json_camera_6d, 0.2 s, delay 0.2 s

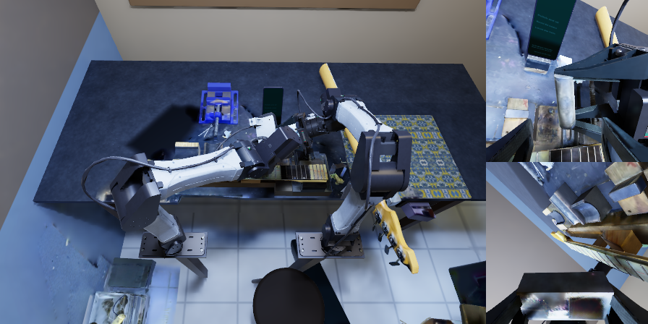R 124 -82 846, -89 22 39, 33 91 24, 62. L 105 -62 799, 29 -36 89, 90 -22 -39, 59. Camera 873, 1 -49 -87
{"right": {"position": [0.124, -0.082, 0.846], "rotation": [0.300, -0.348, 0.888, 0.331, 0.911, 0.245], "gripper": 0.062}, "left": {"position": [0.105, -0.062, 0.799], "rotation": [-0.332, -0.908, -0.256, 0.896, -0.218, -0.386], "gripper": 0.059}}

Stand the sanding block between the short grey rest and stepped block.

{"right": {"position": [0.124, -0.082, 0.846], "rotation": [0.300, -0.348, 0.888, 0.331, 0.911, 0.245], "gripper": 0.044}, "left": {"position": [0.106, -0.076, 0.816], "rotation": [-0.344, -0.908, -0.240, 0.879, -0.222, -0.421], "gripper": 0.059}}
